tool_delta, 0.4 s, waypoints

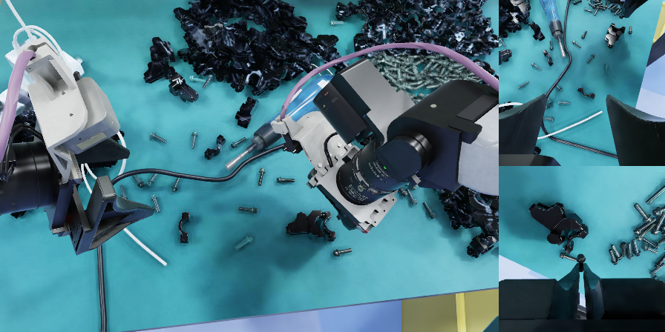R 176 507 175, -13 99 10, 68 1 73, 5. L -99 386 173, 80 44 41, 46 -1 -89, 74. Camera 562, 7 89 45, 100 -7 0

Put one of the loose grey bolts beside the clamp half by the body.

R491506538501497501495 L500500500500500500501
